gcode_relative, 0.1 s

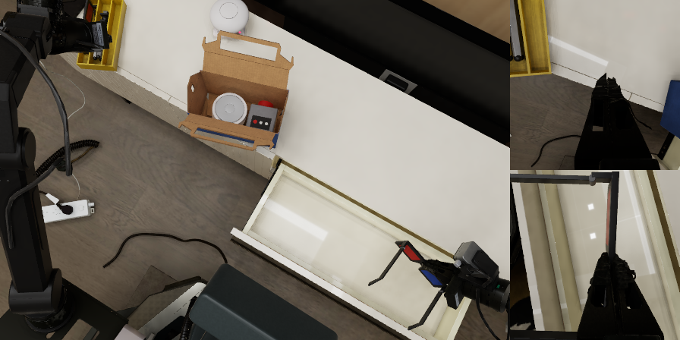R 408 -288 85, -3 72 -70, 93 -23 -27, 5. L 474 518 144, 52 -7 -85, 40 -86 31, 0. Camera 277 43 869, 15 9 -98, 51 -86 0

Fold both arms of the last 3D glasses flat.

T1 G91 G1 X-1.0 Y7.0 Z3.2 A1.1 B1.2 C-0.6 S0.0
T2 G91 G1 X-0.6 Y-9.1 Z4.0 A-1.0 B-0.3 C-0.3 S0.0
